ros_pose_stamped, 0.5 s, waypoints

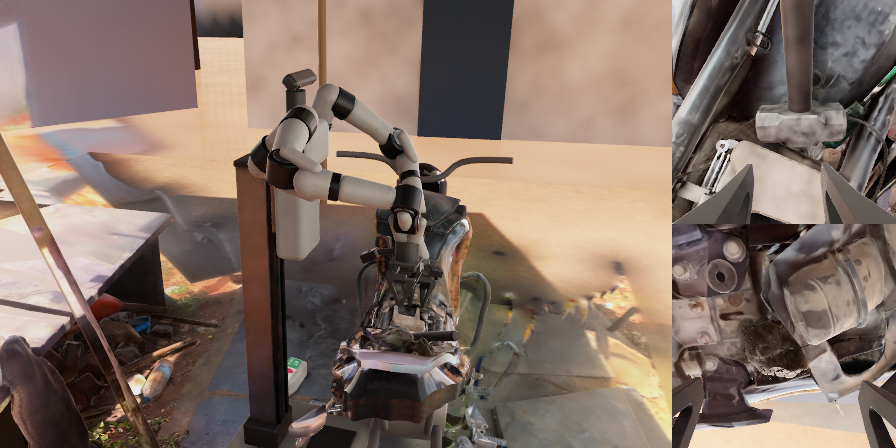R 435 -363 1021, 0 -17 -99, 0 99 -17, 89. L 416 -35 836, 5 -54 -84, -81 -51 29, 38. Base. Camera 667 -1637 1674, -28 90 -34, 95 30 0
right_pose: {position: {x: 0.4352, y: -0.3634, z: 1.0208}, orientation: {x: 0.002, y: -0.996, z: 0.086, w: 0.001}}
right_gripper: {position: 0.0893}
left_pose: {position: {x: 0.4155, y: -0.0355, z: 0.8360}, orientation: {x: 0.857, y: -0.430, z: 0.150, w: 0.242}}
left_gripper: {position: 0.0384}
base: {forward: 0.0000, left: 0.0000, turn_left: 0.000}

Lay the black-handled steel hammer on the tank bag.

right_pose: {position: {x: 0.4352, y: -0.3635, z: 1.0208}, orientation: {x: 0.001, y: -0.996, z: 0.085, w: 0.001}}
right_gripper: {position: 0.0899}
left_pose: {position: {x: 0.4169, y: -0.0788, z: 0.7935}, orientation: {x: 0.865, y: -0.401, z: 0.166, w: 0.251}}
base: {forward: -0.0002, left: 0.0003, turn_left: 0.000}
